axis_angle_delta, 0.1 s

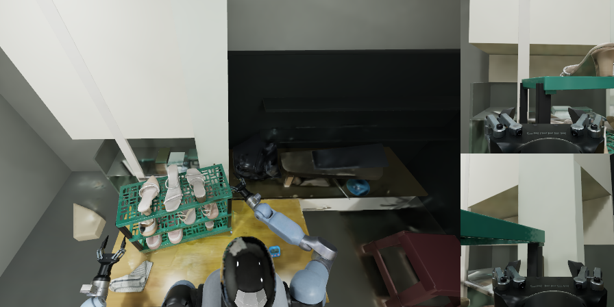R 660 37 393, 74 65 19, 66 -75 -1, 76. L 300 608 392, 99 -2 10, -2 -100 1, 84. Camera -99 44 1394, 69 -2 -72, -2 -100 0

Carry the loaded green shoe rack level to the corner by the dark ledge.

right position: 1.3 2.9 0.4; rotation: -0.67 -0.73 0.11 0.8; gripper: 6.3
left position: 2.0 -0.3 0.3; rotation: 0.99 0.07 0.10 0.4; gripper: 6.3
